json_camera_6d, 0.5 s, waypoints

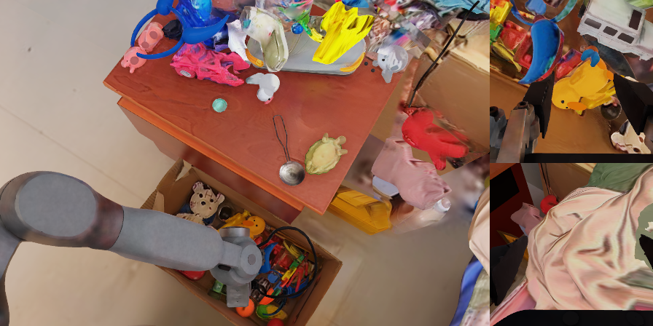R 556 189 502, -7 -62 78, 99 -10 0, 92. L 2 238 1066, 8 19 98, -100 1 7, 52. Camera 1254, 0 -27 -96
{"right": {"position": [0.556, 0.189, 0.502], "rotation": [-0.076, -0.779, -0.622, 0.995, -0.100, 0.005], "gripper": 0.092}, "left": {"position": [0.002, 0.238, 1.066], "rotation": [0.000, 0.981, -0.192, -0.997, 0.014, 0.074], "gripper": 0.052}}

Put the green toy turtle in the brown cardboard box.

{"right": {"position": [0.556, 0.189, 0.502], "rotation": [-0.076, -0.779, -0.622, 0.995, -0.100, 0.005], "gripper": 0.092}, "left": {"position": [0.004, 0.227, 1.032], "rotation": [0.002, 0.981, -0.192, -0.997, 0.016, 0.072], "gripper": 0.052}}
